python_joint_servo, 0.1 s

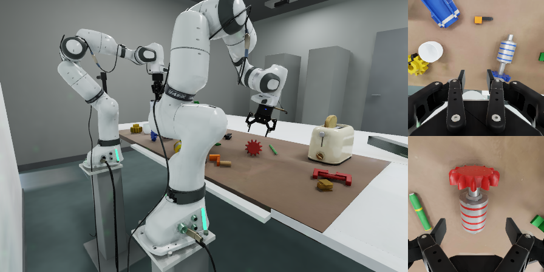R joints 16 7 -9 -120 22 125 141, 545 -266 102, -6 26 -96, -57 78 25, 87. L joints -13 -41 7 -140 4 99 -9, 340 414 271, 0 0 -100, 8 -100 -1, 37. Camera -346 -914 327, 62 75 -22, 77 -64 0
right.servo_j([0.281, 0.123, -0.157, -2.100, 0.388, 2.183, 2.459])
right.gripper.move(0.087)
left.servo_j([-0.225, -0.707, 0.114, -2.437, 0.073, 1.736, -0.155])
left.gripper.move(0.037)

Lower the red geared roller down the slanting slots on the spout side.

right.servo_j([0.276, 0.173, -0.152, -2.087, 0.440, 2.207, 2.426])
left.gripper.move(0.038)
